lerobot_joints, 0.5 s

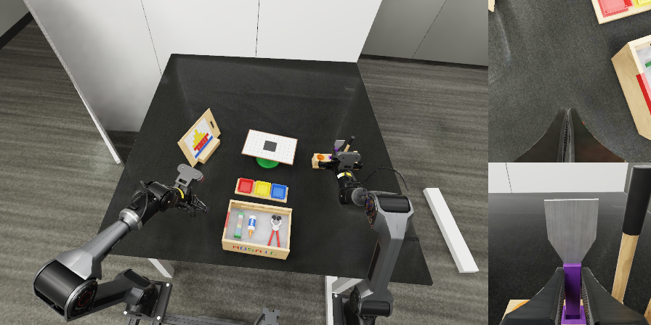R joints 4 122 -59 -1 -52 -1, 555 -316 111, 99 3 -17, 3 -100 0, 13. L joints -21 69 -47 2 43 -1, 266 206 190, 43 -19 -88, -41 -91 0, 0. Camera -137 33 999, 57 2 -82, 6 -100 2
{"right_j1.pos": 3.9, "right_j2.pos": 122.0, "right_j3.pos": -59.2, "right_j4.pos": -1.2, "right_j5.pos": -52.0, "right_j6.pos": -0.9, "right_grip.pos": 13, "left_j1.pos": -20.7, "left_j2.pos": 68.7, "left_j3.pos": -46.7, "left_j4.pos": 1.5, "left_j5.pos": 43.5, "left_j6.pos": -1.4, "left_grip.pos": 0}

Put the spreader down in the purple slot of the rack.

{"right_j1.pos": 3.7, "right_j2.pos": 123.2, "right_j3.pos": -59.7, "right_j4.pos": -1.7, "right_j5.pos": -52.2, "right_j6.pos": 0.0, "right_grip.pos": 0, "left_j1.pos": -20.7, "left_j2.pos": 68.7, "left_j3.pos": -46.7, "left_j4.pos": 1.5, "left_j5.pos": 43.5, "left_j6.pos": -1.4, "left_grip.pos": 0}
